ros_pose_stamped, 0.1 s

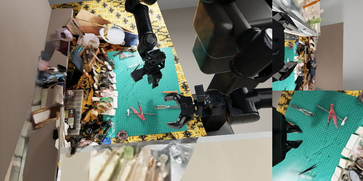R 219 -62 60, -1 1 -100, 33 -94 -1, 29. L 261 228 290, 96 -15 -24, -16 -99 -1, 107. Camera 430 585 1040, -9 -53 -84, -98 18 0
right_pose: {position: {x: 0.2193, y: -0.0620, z: 0.0595}, orientation: {x: -0.986, y: -0.169, z: 0.003, w: 0.004}}
right_gripper: {position: 0.0295}
left_pose: {position: {x: 0.2613, y: 0.2284, z: 0.2897}, orientation: {x: 0.783, y: -0.067, z: 0.616, w: 0.045}}
left_gripper: {position: 0.1066}

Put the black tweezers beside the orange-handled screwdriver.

right_pose: {position: {x: 0.2373, y: -0.0946, z: 0.0596}, orientation: {x: -0.976, y: -0.216, z: 0.000, w: -0.002}}
right_gripper: {position: 0.0303}
